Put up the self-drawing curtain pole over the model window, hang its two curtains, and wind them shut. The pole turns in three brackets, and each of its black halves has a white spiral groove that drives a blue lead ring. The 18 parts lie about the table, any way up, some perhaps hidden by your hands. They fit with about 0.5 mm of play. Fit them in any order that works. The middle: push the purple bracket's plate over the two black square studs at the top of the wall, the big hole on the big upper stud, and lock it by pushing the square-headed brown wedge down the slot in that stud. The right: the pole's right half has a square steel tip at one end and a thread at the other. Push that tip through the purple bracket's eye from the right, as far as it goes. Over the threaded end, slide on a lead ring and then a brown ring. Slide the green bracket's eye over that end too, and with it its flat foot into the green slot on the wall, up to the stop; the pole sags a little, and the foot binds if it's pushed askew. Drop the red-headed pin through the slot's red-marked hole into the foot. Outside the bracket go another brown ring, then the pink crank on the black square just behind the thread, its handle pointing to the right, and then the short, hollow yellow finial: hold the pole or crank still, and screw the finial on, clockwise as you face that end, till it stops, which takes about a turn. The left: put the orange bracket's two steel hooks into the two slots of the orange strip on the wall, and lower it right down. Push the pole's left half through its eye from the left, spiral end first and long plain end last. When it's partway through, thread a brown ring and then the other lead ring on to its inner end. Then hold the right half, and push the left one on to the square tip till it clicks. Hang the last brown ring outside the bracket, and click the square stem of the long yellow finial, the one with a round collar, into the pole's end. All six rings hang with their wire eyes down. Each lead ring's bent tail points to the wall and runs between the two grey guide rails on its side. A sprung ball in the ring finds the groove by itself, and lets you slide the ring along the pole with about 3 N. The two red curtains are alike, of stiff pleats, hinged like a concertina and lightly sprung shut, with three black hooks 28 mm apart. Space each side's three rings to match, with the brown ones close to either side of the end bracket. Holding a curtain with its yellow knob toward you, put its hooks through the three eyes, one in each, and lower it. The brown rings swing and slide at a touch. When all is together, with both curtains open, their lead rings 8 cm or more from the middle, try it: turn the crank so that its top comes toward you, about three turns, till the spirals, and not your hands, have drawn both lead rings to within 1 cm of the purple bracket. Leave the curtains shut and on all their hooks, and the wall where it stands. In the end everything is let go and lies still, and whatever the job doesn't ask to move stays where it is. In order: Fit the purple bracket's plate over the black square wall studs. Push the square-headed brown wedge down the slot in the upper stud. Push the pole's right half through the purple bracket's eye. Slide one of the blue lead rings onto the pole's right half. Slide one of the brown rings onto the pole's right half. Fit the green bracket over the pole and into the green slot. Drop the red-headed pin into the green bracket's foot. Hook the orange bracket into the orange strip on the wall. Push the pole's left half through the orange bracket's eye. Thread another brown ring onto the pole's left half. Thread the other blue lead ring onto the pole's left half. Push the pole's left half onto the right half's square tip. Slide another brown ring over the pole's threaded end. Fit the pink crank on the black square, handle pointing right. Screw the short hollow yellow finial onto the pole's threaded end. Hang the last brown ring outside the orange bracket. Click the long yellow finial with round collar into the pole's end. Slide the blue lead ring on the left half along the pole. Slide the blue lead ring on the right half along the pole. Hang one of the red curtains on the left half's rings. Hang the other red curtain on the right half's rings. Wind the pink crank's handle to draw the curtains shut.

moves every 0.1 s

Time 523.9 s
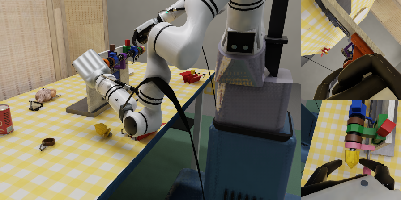C521 R492544540492586449403504523035e572447563 L460544461520519596432432528022e510515388

R500495498505499517507
R501494499505499517500
R502495499506500517500
R502496497506500517500
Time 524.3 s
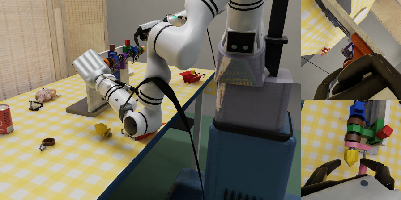C521 R493542541471586458405478521037e576461568 L460544461520519596432432528022e510515388

R502499497505500517500
R501499498506500517500
R502500498506500516500
R502500497506500517500
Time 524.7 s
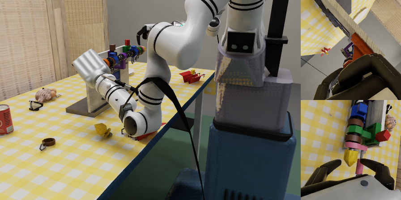C521 R494542540451580465413454518037e579479570 L460544461520519596432432528022e510515388

R500502497506500517500
R499504496506500517500
R498504496506500517500e509545486
R497504496506500516500e508543482
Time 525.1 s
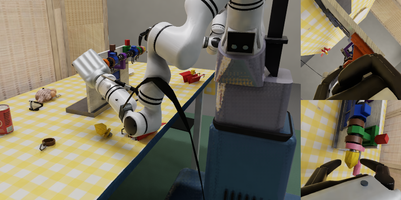C521 R493544539433569473426433513037e582497565 L460544461520519596432432528022e510515388

R496502497503500510489
R496502497500500503489
R497500499500500501466
R498499499500500501470
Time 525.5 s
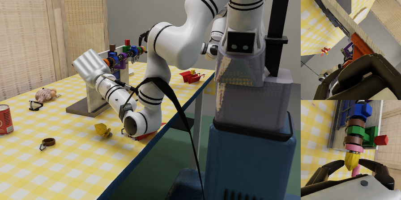C521 R492544539429565474430429511026e583503563 L460544461520519596432432528022e510515388

R499499499500500500479
R499500499500500500479
R499499499499500500479
hold
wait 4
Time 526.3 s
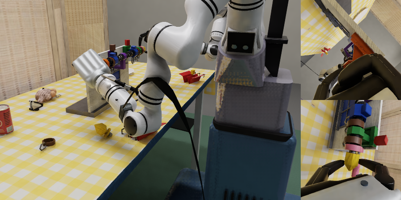C521 R492544539429565474430429512026e583502563 L460544461520519596432432528022e510515388

R500500499498500493490
R500500500495500486490 L500500500499500499490
R500499500493499484490 L500500500499500498490
R500500500493500483490 L500500500499500497490
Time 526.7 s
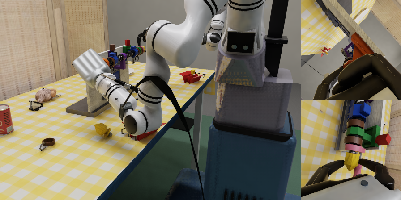C521 R492544539442575468419444517026e582491567 L460544461520520596431434528022e509514386

R500500500494500483490 L500500500499500497490
R500500500494499484490 L500500500499500497490
R500500500494499483490e498461505 L500500500499500497490
R500500499494500483490e497460502 L500500500499500497490
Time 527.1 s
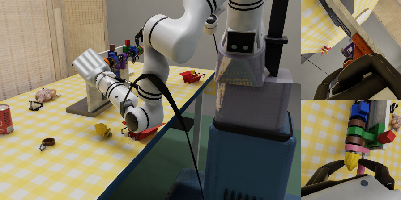C521 R492544539462584461408468521025e580474570 L460544461521521596428437529022e507511384

R500500499493500483490
R500500500493500484490 L500500500499500497490
R500500500494500484490 L500500501499500497490
R500500500494499483490 L500500501499500497490
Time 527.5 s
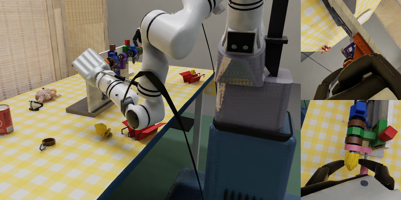C521 R492544539482586452403493523025e576458568 L460544461521522595426439530022e506509383

R500500500494499483490
R500500500494500483490 L500501501499500497490
R501500499493500483490 L500501501499500497490
R501500500493500483490 L500500501499501497490
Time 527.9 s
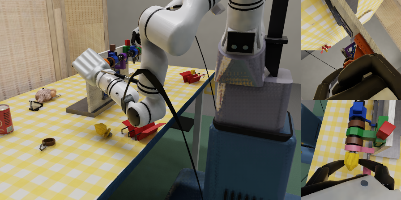C521 R492544539503583444404519522025e572445562 L460544461522522595425442531022e505507382

R501500500496500490490
hold
hold
hold
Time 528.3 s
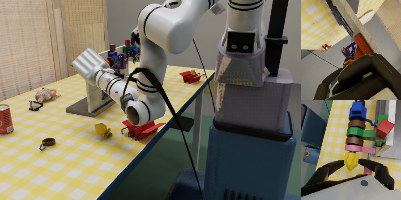C521 R492544539508581442406525522025e570442559 L460544461523522595424443531022e505506381

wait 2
R500500500500499500514
R499500499500499500509
R499500499500500501511
R500499500500500501507
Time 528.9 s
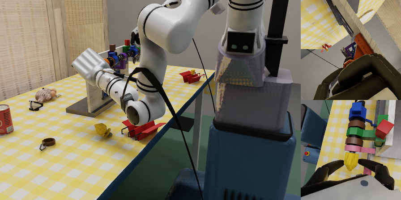C521 R492544539507581442405524521027e570442560 L460544461523522595424443532022e504505381

R500499500503500507500e502502502 L500501500498500496490
R500499501506500514500e504510508 L500501500497500492490
R502500502508499516512 L500500500496500490490
R501499501507500516512 L500500500496500490490
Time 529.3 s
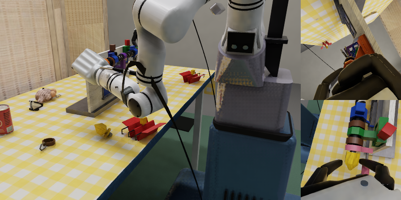C521 R492543539493585449403505522034e572447563 L460544461525523594418454533022e502500378

R500496501507500517507 L499500500495500490490
R501495502506500518500 L499500500495500491490
R502495502506501518500 L500500500495500491490
R502497500506501517500 L500500500496500490490
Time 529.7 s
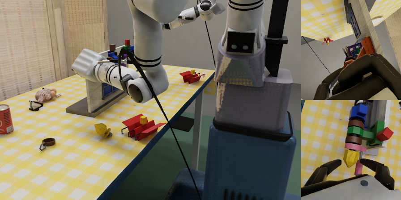C521 R493542540471586457405478521036e576461568 L460544461529525593412468536022e499491376

R502499499506500517500 L499500500496500490490
R502500500506500517500 L499500500495500490490
R502501500506501517500 L499500500495500490490
R502501500506501517500 L500500500496500490490
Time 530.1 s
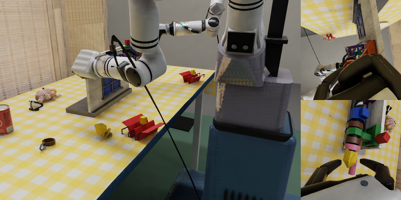C521 R493542539451580465413454518036e579480569 L460544461532526591409483537022e497482375

R502501500506501516500e515546495 L500501500496500491490
R502501500507501516500e515544491 L499500500495500491490
R502500500506501517500 L499500500495500490490
R502500500506500518500 L499500500496500490490e500480499
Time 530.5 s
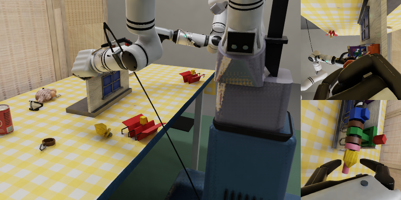C521 R494542539433569472426433513036e583497565 L460544461536526590407499538022e495473376

R501502499507500517500 L499500500496500491490e501482499
R499503498507501517500 L499500500495500491490
R498504498506500517500 L499500500495500490490
R497503498507501517500 L499500500495500490490
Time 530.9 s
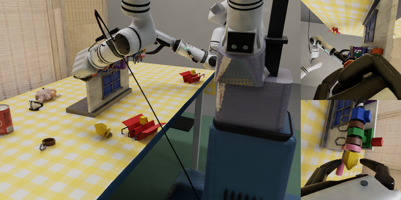C521 R493544539418553478445417506036e583512556 L461544461540525588408515537022e495466377

R497502499505501510490 L499500500497501495490
R497502498501500503490
R498499500500501501466
R499499499500501501469
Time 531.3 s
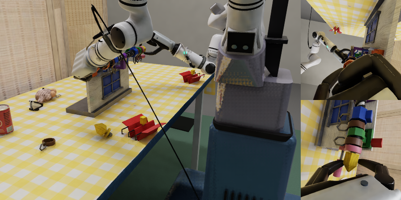C521 R492544538415549480449414504026e582517551 L460544461541526588409518537022e495463378

R500499499500500501479
R500499499500500501479
R500499499500500501479
hold
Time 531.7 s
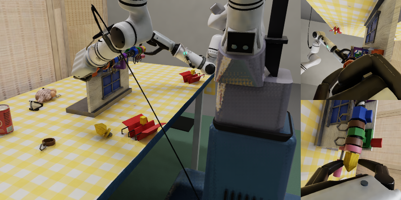C521 R492544539415549480449414503026e582517551 L460544461541526587409518538022e495463378

hold
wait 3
R501499500497500493490 L500500500502500504490
R501499500494500486490 L500500500503500508490
R501500500492499483490 L501500500504499509490
